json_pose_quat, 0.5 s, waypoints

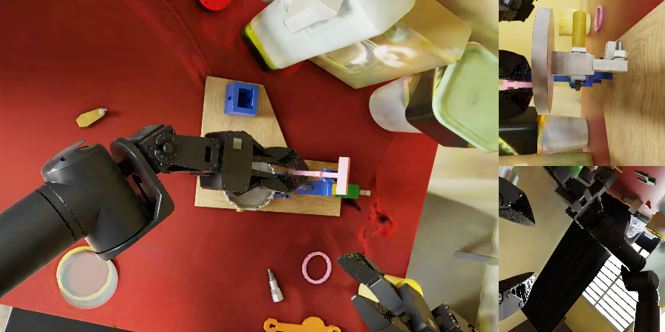R 348 -64 261, 24 95 21, -61 -2 79, 63. L 478 -22 130, 18 -95 -26, 98 19 -2, 7. Camera 366 336 868, 12 -35 -93, 28 -89 37
{"right": {"position": [0.348, -0.064, 0.261], "rotation": [0.330, -0.119, 0.616, 0.705], "gripper": 0.063}, "left": {"position": [0.478, -0.022, 0.130], "rotation": [0.466, 0.500, 0.616, -0.392], "gripper": 0.007}}

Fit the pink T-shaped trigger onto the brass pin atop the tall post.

{"right": {"rotation": [0.330, -0.119, 0.616, 0.706], "gripper": 0.064}, "left": {"position": [0.479, -0.028, 0.130], "rotation": [0.466, 0.500, 0.616, -0.391], "gripper": 0.000}}
